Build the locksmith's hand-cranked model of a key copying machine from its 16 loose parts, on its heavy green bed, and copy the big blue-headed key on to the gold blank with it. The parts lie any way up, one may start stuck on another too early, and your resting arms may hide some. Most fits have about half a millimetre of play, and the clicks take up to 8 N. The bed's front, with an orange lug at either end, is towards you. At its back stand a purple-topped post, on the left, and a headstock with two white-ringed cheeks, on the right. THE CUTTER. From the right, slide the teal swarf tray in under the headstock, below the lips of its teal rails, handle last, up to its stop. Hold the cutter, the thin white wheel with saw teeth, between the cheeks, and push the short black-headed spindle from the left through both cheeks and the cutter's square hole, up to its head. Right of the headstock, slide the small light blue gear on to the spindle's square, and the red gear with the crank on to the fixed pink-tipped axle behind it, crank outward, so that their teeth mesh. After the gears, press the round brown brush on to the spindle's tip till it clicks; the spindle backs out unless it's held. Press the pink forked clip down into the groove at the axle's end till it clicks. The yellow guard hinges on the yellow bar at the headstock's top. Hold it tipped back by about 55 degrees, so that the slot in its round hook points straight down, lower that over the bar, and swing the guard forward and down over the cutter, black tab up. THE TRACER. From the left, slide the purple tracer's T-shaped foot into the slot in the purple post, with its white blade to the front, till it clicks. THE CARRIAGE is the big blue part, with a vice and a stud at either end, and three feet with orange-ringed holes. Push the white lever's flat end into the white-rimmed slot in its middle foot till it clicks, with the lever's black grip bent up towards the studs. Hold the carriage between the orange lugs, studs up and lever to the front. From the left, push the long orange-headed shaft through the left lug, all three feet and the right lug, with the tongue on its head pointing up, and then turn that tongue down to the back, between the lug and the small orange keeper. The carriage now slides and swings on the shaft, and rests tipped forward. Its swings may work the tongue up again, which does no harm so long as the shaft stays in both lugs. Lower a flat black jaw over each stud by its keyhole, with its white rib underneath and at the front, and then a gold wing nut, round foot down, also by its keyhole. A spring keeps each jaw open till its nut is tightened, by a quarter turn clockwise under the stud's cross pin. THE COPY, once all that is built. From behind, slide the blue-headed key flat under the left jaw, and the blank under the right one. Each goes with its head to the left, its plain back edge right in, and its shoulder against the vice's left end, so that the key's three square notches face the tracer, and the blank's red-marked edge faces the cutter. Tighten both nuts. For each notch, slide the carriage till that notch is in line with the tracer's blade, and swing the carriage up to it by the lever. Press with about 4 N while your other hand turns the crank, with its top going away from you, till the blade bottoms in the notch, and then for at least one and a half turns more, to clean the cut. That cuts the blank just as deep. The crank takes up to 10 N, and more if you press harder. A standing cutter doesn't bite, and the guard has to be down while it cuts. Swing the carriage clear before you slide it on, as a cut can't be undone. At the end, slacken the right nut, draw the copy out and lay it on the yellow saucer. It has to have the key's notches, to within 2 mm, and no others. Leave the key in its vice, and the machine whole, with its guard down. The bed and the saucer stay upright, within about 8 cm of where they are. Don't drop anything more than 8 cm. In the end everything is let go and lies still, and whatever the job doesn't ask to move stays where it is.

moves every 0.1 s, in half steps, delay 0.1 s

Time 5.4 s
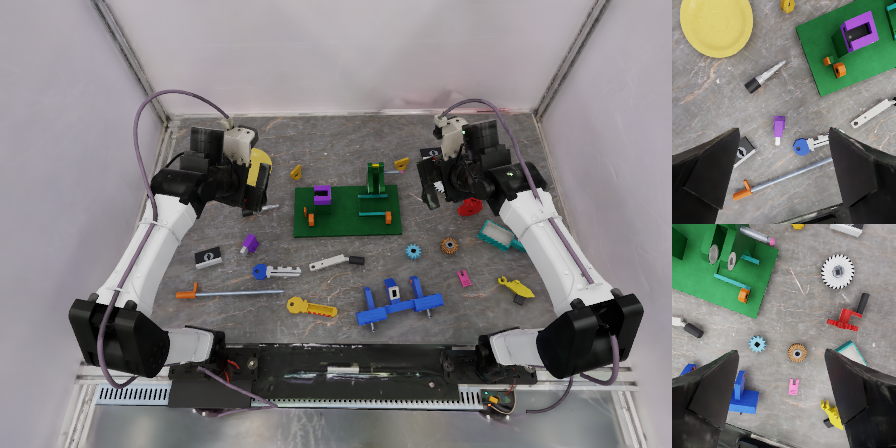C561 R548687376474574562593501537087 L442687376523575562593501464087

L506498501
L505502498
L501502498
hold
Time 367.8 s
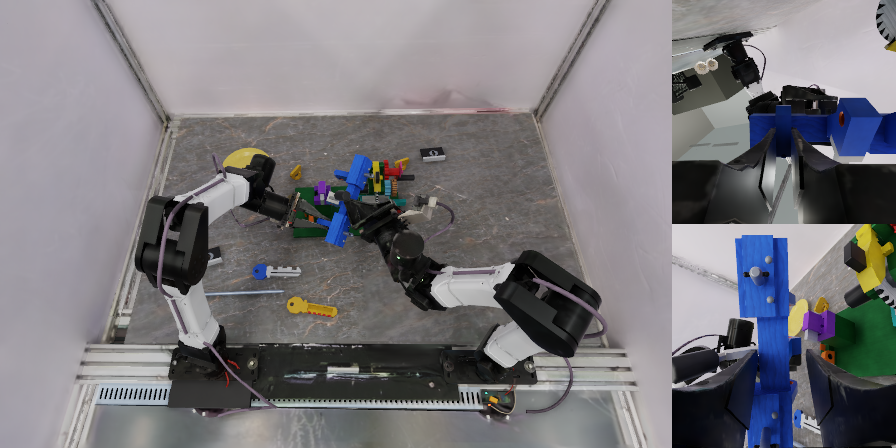C561 R501692372468499595544588516049 L485702363590540481535464586012

R485488511507498505500
R486492507507498505500
R490490504505498504500
R494486499507498505500
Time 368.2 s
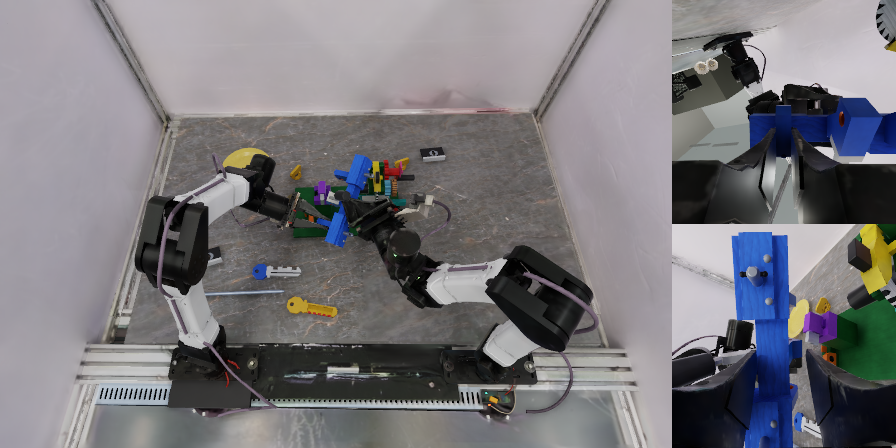C561 R499693373468499595544588516049 L485702363590540481535464586012

R496480500507498505500
R496482498507498505500
R496484498505498504500
R496486498505498504500
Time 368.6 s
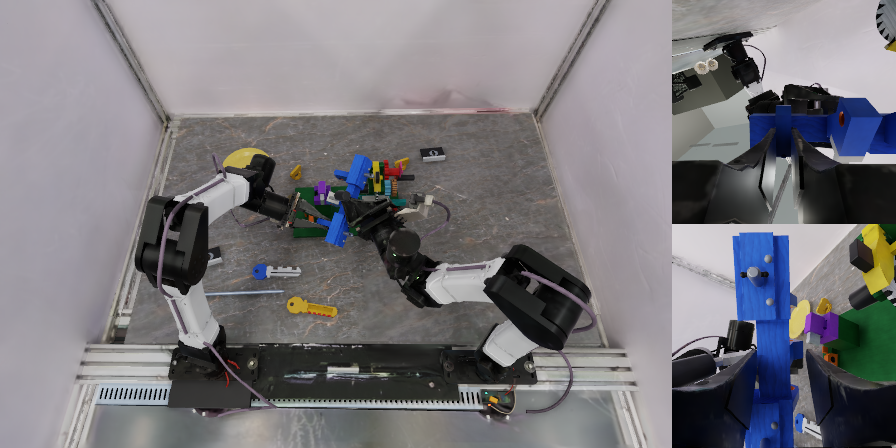C561 R499692373468498595543589517049 L485702363590540481535464586012

R496492498
R498494499
hold
hold
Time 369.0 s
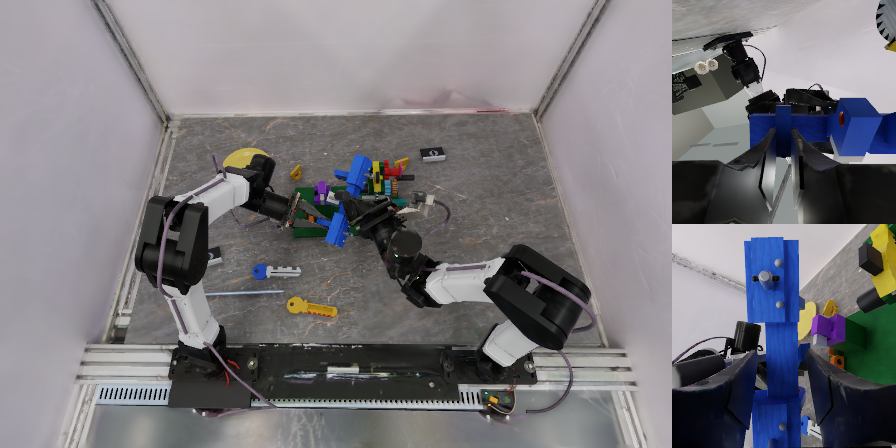C561 R499691373467495594541589519049 L485702363590540481535464586012

R500504500
R500504500
R500504500
R500504500
hold
R500502500499500497460
R500502500499500497460
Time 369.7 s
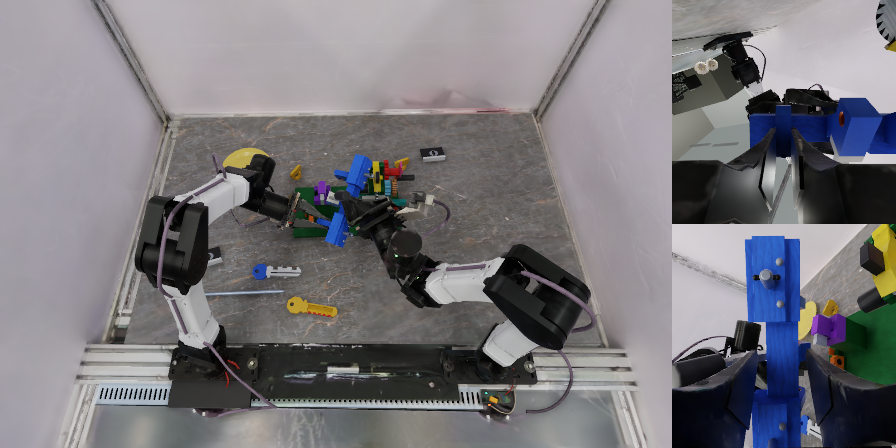C561 R499691373467495594542589519044 L485702363589540481535464586012

R500502500499500497463
R498500499500500500472
R498500499500500500472
R498500499500500500472
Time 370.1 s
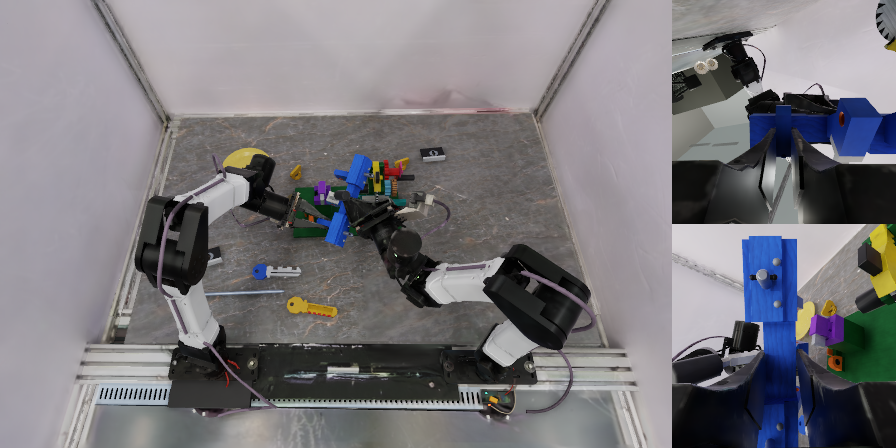C561 R499691373467496594542589519030 L485702363590540481535464586012

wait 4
L500500500500500500517
L500500500500500500517
L500500500500500500516
R500488500
R502474501505500509490
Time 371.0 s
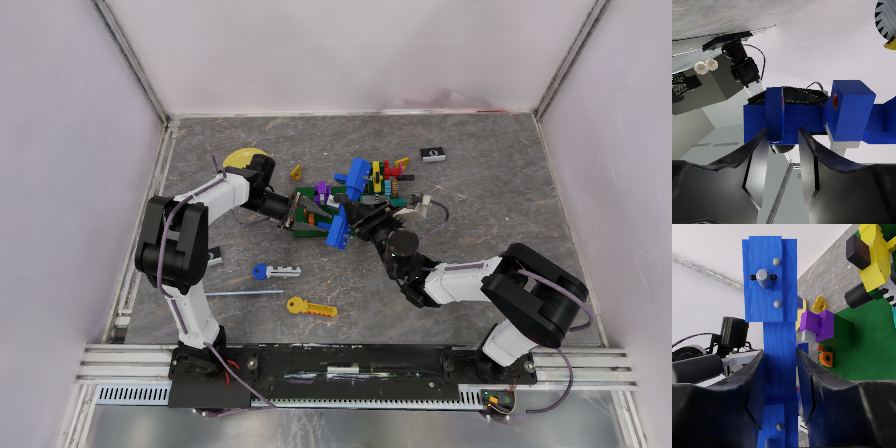C561 R499695373467500594546587516030 L485702363590540481535463586028

R500472500506500511490
R500472500506500511490
R501472498507500509490
R500474500505500509490
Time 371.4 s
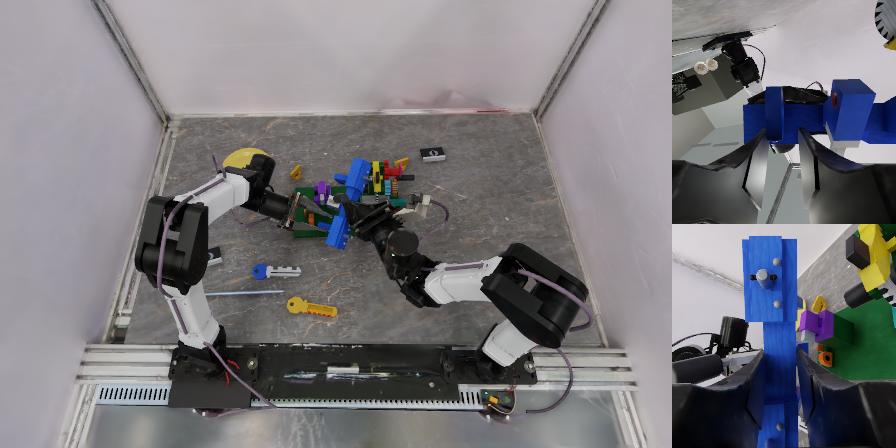C561 R499694373467499594546587517030 L485702363590540481535463586028

R501478498503500508490
R501484498502500505490
R501486498
R502488501
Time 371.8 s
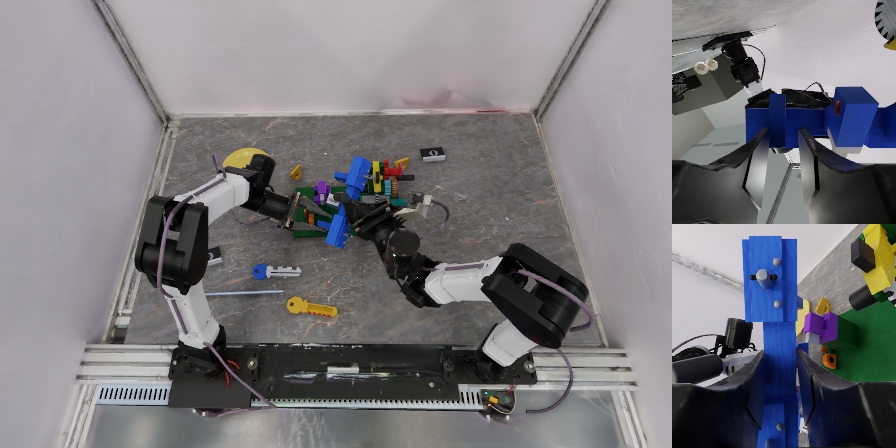C561 R499693374467498594545588518030 L485702363590540481535463586028

R502492501
hold
hold
hold
